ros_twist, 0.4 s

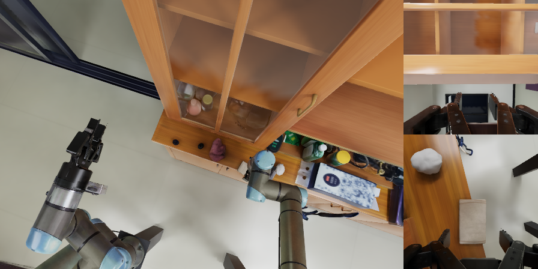R 566 -127 61, 0 0 -100, -97 25 0, 78. L 434 379 682, 100 0 0, 0 0 -100, 45. Camera 338 52 1363, 24 8 -97, 33 -94 0

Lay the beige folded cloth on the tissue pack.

right_twist: {linear: {x: 0.001, y: -0.002, z: -0.035}, angular: {x: 0.01, y: 0.00, z: 0.00}}
right_gripper: {position: 0.078}
left_twist: {linear: {x: 0.000, y: 0.000, z: 0.000}, angular: {x: 0.00, y: 0.00, z: 0.00}}
left_gripper: {position: 0.045}
